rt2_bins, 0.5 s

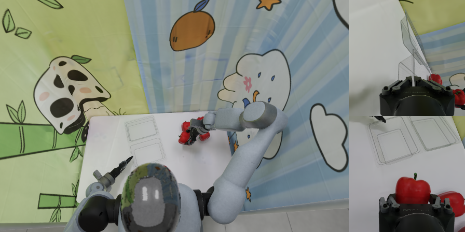R 412 -144 137, 5 44 -90, 99 -12 -1, 71. L 334 208 57, 74 -58 -34, 11 -40 91, 7. Camera -44 -47 1294, 48 -3 -88, -5 -100 0

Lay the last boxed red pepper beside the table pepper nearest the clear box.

0 129 115 131 130 127 121 130 128 128 128 128 128 128 255
